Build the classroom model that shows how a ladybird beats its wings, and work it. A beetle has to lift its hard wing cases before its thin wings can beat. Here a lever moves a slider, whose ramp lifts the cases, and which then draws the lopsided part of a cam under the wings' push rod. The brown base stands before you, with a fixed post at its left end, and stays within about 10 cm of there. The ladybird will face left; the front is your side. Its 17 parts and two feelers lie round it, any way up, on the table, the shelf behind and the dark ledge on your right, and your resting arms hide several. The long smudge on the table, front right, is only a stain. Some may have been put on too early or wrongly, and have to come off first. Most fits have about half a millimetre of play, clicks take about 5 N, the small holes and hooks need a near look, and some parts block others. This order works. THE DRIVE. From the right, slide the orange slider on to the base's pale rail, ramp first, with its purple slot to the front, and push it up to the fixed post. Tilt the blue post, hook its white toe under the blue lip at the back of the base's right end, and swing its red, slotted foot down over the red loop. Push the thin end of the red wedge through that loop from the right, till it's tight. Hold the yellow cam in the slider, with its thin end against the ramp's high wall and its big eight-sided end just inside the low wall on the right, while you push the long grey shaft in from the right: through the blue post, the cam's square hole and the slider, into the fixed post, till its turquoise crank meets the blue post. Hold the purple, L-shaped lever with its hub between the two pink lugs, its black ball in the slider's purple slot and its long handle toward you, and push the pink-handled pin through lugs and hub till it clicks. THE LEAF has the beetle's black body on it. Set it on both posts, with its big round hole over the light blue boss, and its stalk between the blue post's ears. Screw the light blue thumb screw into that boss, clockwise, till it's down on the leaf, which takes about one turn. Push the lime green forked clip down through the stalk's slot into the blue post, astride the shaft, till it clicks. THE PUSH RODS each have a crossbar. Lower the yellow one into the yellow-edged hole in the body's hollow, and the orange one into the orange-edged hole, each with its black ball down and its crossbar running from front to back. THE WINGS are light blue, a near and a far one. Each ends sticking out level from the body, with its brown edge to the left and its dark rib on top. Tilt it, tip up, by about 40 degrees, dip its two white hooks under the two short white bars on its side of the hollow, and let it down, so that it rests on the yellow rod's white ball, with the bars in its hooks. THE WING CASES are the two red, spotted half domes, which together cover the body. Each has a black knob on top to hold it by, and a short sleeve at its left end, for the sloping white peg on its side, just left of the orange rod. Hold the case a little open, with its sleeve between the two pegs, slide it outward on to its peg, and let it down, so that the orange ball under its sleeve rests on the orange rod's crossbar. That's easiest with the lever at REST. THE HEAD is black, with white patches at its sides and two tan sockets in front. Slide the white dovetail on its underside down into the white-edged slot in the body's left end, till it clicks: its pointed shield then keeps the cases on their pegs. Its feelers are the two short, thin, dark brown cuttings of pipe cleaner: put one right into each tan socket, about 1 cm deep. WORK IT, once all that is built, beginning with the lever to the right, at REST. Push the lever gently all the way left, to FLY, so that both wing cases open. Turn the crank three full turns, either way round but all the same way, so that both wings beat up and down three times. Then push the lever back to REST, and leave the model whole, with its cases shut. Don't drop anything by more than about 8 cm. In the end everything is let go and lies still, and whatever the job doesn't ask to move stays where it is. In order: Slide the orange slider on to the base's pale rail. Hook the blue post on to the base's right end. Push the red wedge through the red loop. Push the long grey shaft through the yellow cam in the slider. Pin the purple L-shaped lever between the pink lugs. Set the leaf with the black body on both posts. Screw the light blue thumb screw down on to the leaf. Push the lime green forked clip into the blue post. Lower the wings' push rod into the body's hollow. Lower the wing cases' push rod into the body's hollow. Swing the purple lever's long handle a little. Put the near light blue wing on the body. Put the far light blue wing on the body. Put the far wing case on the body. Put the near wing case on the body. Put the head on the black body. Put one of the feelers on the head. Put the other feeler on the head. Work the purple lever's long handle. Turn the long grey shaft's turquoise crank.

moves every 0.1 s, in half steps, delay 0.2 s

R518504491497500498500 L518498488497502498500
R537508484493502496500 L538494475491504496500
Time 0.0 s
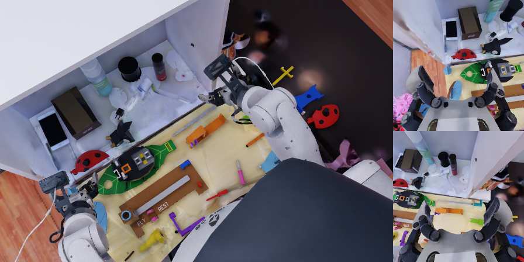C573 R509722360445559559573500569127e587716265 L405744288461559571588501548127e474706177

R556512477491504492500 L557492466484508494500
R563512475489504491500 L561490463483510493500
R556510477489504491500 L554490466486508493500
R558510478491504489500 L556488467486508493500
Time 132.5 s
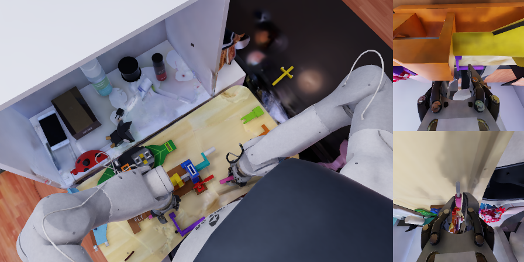C573 R527785296476597490539501408014e597671327 L476780267513597477584502554043e433654251

R500506500e503508495
Re506506494
hold
hold
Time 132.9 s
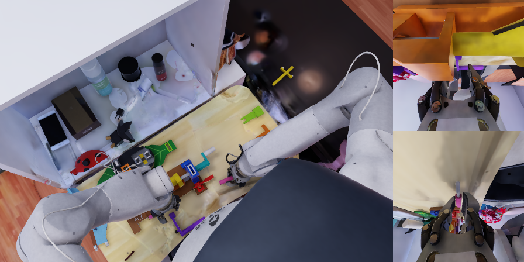C573 R527787296476597491538501408014e596673327 L476780267513597477584502554043e433654251

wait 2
R500506500
R498510499
R498512499
R498512499
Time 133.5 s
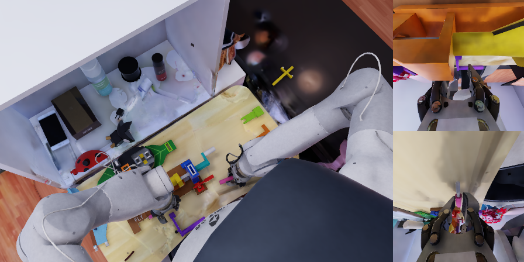C573 R527788297476597491538501408014e597673327 L476780267513597477584502554043e433654251

R498508499
R498504499
hold
hold
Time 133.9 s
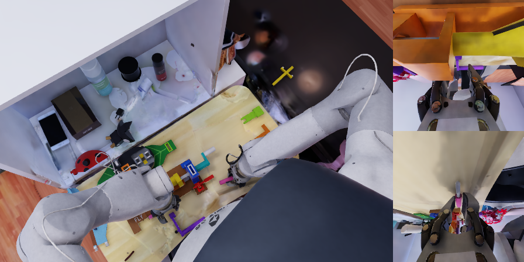C573 R527789297476597491538501408014e596674326 L476780267513597477584502554043e433654251

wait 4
R498500499500502500518
R498500499500502500518
R498498499500500500515
R500498500
hold
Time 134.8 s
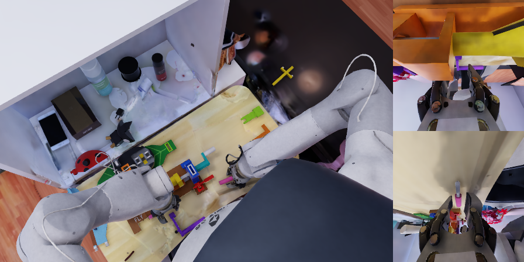C573 R527790296476597491538501407029e596675326 L476780267513597477584502554043e433654251

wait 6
R505484503
R509468504
R509452504503496499500
R512446503506490499500
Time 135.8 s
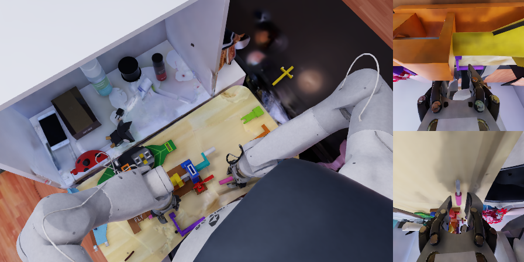C573 R528787297476597491538501407030e597673326 L476780267513597477584502554043e433654251

R506450502508480498500
R504460501511472498500
R500478500506482499500
R501494498
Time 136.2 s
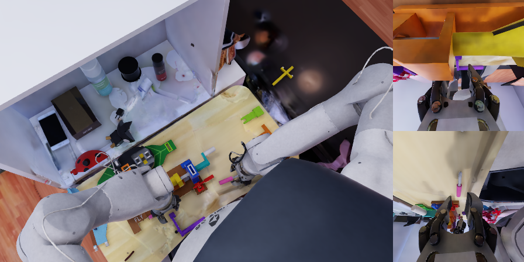C573 R530778298478597494547505412030e601668327 L476780267513597477584502554043e433654251

hold
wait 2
L501516498
L504530498499500502500
L503526495
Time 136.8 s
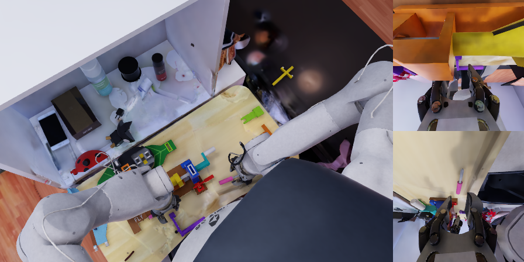C573 R530776298479598494552506415030e601667327 L476781267512597478584502554043e433654251

L503520495
L501520496
L503520492
L502518494
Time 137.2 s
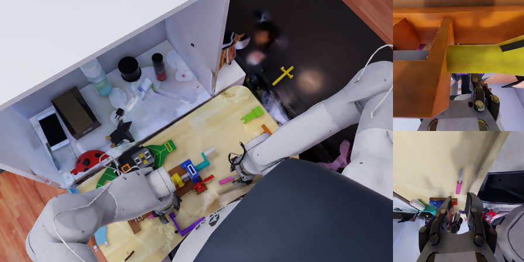C573 R530776297479598494552506415030e601667327 L476785266512597477584503554043e435658251

L501514496
L501512496
L502514494
L503514495
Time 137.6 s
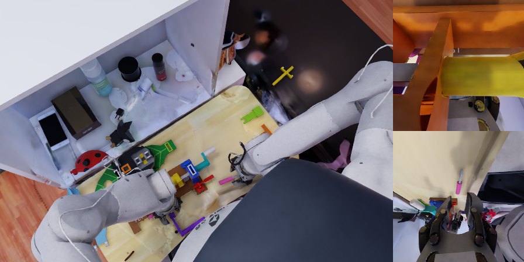C573 R530776297479598494552506415030e601667327 L476789266512597477584503554043e436660251

L502508497
hold
L498502499500502500460
L498502499500502500460
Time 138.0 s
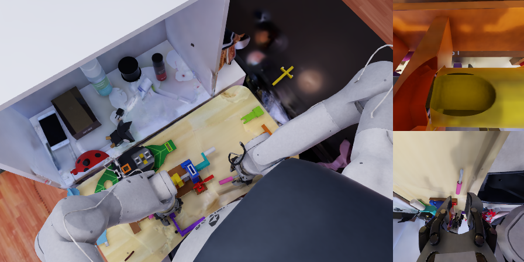C573 R530776298479598494552506415030e601667327 L477790265512597477584503554043e437662251

L500500500500500500470
L500500500500500500480
L501500498500500500480
L500500500500500500480
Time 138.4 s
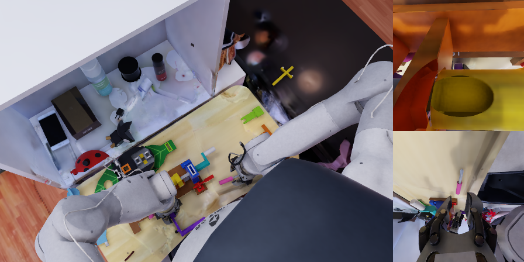C573 R530776298479598494552506415030e601667327 L477791265512597477584503554020e437661251

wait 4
R482488505498508503500 L500482500
R464474510494516508500 L500466500
R446462519493524514500 L486444496503494499490
R442456519491528518500 L472432488504490498490
R441452520491530518500 L459430482507478493490
R438450521491532518500 L455432484511468491490
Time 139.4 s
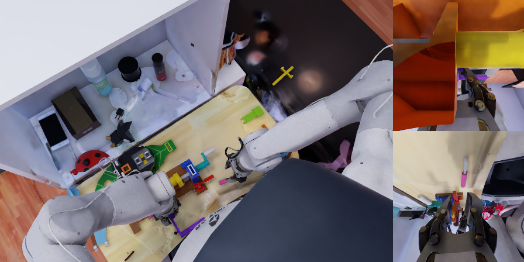C573 R523771299473596492540504408030e602666327 L475783263513597478583502556020e432656249

R438448521491532521500 L455438489512464489490
R438448521491530521500 L459442497512464489490
R442450519489530517511 L459448504512464489490
R439448519491532518511 L460450509512464489490
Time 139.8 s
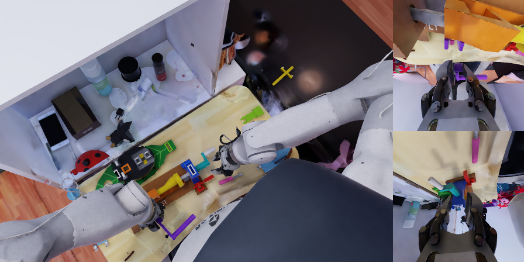C573 R511762303459591493517500402030e604665327 L466771260522597489568493573020e417646236

R438448517489532519507e502516494 L460456517513464492490
R439450512489530519500e500520493 L463460523513464492490
R463470509494518513500 L480474515509480494490
R464472507492516512500 L479478520509480494490
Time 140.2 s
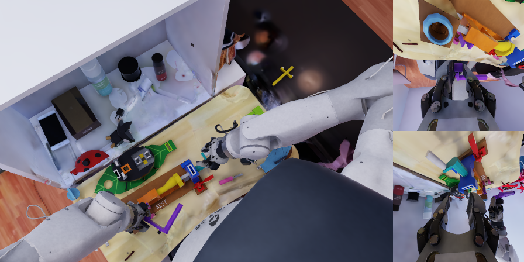C573 R500752308447585497494493400040e604666326 L458762262530595503546482587020e408640221

R454464510490526515500 L476472529511470491490
R443458517491530518500 L469472539512464489490
R446462512489530517500e491538489 L474474543512464489490
R449466512491530518500e493548481 L477480545513464492490
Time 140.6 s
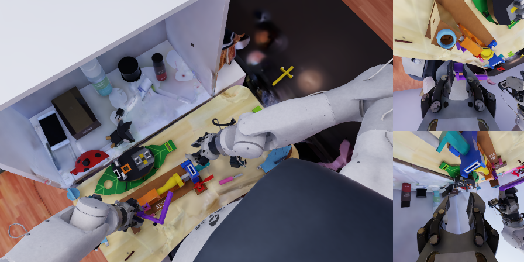C573 R491746311439579502478486404040e603669326 L453757267534593516528474593020e405638212

R452472511488530518500 L479486546513464492490
R457480510488530518500 L485490550512464489490
R459484514489532517500 L486492553512464489490
R464494510489532517500e491566463 L491496557511464491490
